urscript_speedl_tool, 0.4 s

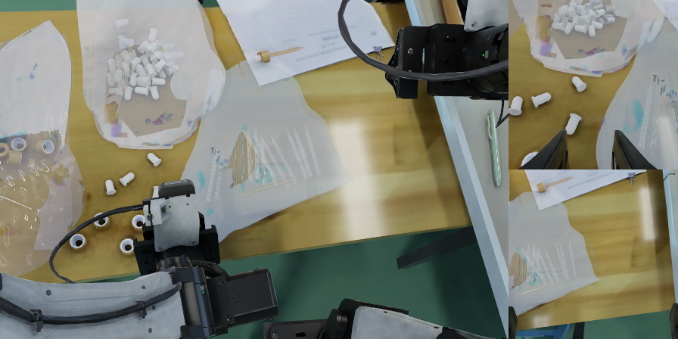R 274 405 298, -2 89 46, 100 -2 7, 98. L -6 634 197, -15 47 87, 98 -7 21, 30. Camera 719, 16 91 38, 99 -17 0

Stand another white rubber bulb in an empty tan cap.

speedl(in_tool([0.000, 0.000, 0.000, 0.00, 0.00, 0.00]), a=5) # right
rq_move(0) # right
speedl(in_tool([0.058, 0.020, 0.085, 0.50, -0.31, -0.39]), a=5) # left
rq_move(173) # left
